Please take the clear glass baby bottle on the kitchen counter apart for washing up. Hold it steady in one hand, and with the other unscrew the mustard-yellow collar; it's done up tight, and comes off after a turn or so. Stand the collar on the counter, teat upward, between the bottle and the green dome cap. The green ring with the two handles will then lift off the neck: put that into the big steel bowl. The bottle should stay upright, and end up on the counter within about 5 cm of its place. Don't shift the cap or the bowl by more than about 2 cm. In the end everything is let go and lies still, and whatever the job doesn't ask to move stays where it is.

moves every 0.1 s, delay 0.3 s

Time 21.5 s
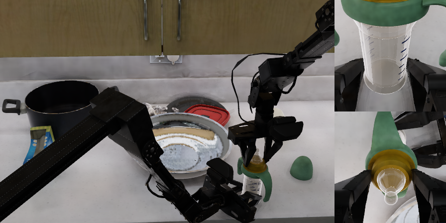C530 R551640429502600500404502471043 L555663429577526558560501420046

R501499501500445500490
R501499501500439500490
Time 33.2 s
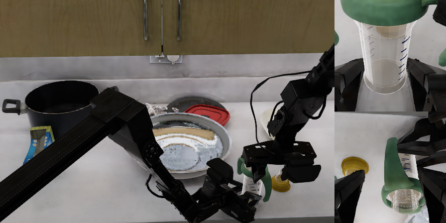C530 R557643418499597523401502487059 L555663429577526558560501420046

R496503499
R496502499
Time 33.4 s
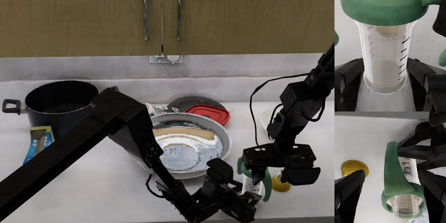C530 R557645417499597523401502487059 L555663429577526558560501420046

R496502499
R497502499
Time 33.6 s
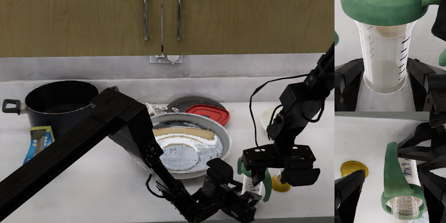C530 R557645417499597523401502487059 L555663429577526558560501420046

R498502500
hold
hold
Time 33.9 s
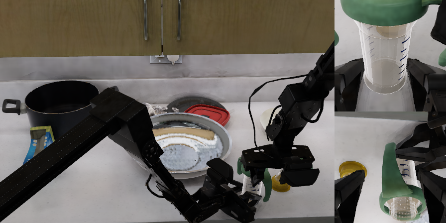C530 R557646417499597522401502486059 L555663429577526558560501420046

hold
hold
